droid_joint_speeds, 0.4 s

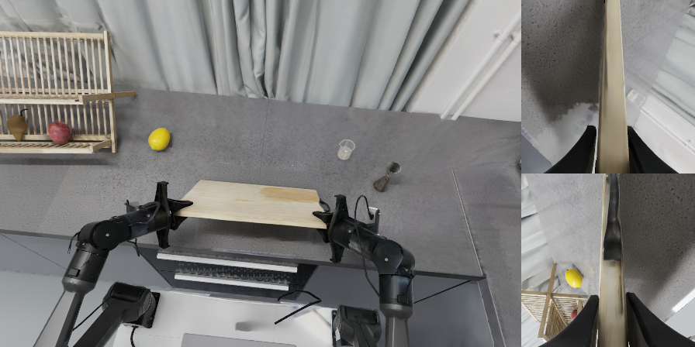R joints -4 44 -45 44 60 58, 205 -169 171, 59 55 -60, -68 -6 -73, 20. L joints -7 42 -43 -39 52 -70, 202 161 169, 61 -56 -56, 69 2 73, 17. Camera -126 -37 883, 53 3 -85, 9 -100 2

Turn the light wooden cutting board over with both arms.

[-0.21, 0.05, 0.06, 0.35, 0.08, 0.23, 0.87, 0.21, 0.04, 0.01, -0.45, -0.02, -0.17, 0.71]
